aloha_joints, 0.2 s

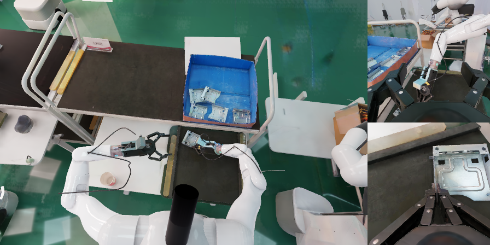R joints 77 -59 -63 38 -69 -57 4, 515 -92 52, 27 63 -73, 92 -39 1, 2. L joints -64 35 24 -73 39 81 -7, 389 46 448, 19 -98 -9, -98 -19 -7, 95. Camera 66 -12 1343, 45 0 -89, 3 -100 2
[-1.116, 0.606, 0.410, -1.279, 0.689, 1.419, -0.117, 1.00, 1.338, -1.032, -1.092, 0.662, -1.208, -1.003, 0.074, 0.02]

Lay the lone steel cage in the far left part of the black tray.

[-1.116, 0.606, 0.410, -1.279, 0.689, 1.419, -0.117, 1.00, 1.332, -1.050, -1.085, 0.622, -1.198, -1.004, 0.041, 0.00]
